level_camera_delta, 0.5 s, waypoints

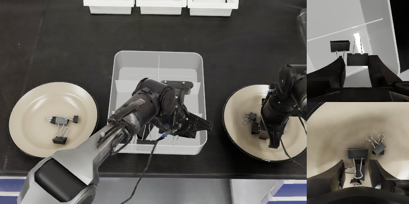R 289 809 435, -1 100 4, 18 -4 98, 36. L 84 805 418, 35 93 11, 91 -31 -29, 30. Camera 853, 1 84 53, 100 -1 0

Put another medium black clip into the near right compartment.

R500501501500499498499 L508511500501500496496
